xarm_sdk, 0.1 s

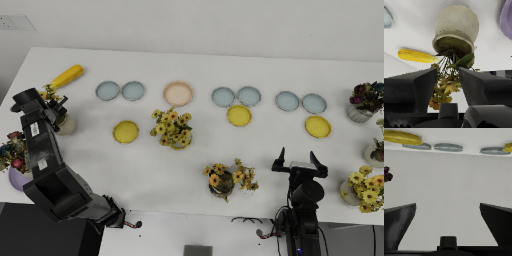R 239 -332 124, 98 -14 -12, 14 99 -7, 88. L 317 551 165, 50 43 -75, -78 59 -19, 30. Camera -87 22 889, 46 2 -89, 5 -100 0
right.set_servo_cartesian([238.5, -332.5, 123.7, -149.9, 81.7, -158.0])
right.set_gripper_position(850)
left.set_servo_cartesian([317.2, 550.9, 164.9, -165.8, 39.5, -117.9])
left.set_gripper_position(293)

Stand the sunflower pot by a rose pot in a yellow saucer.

right.set_servo_cartesian([238.5, -332.5, 123.9, -149.8, 81.7, -157.9])
left.set_servo_cartesian([319.0, 519.3, 187.8, -165.1, 40.5, -121.6])
left.set_gripper_position(0)
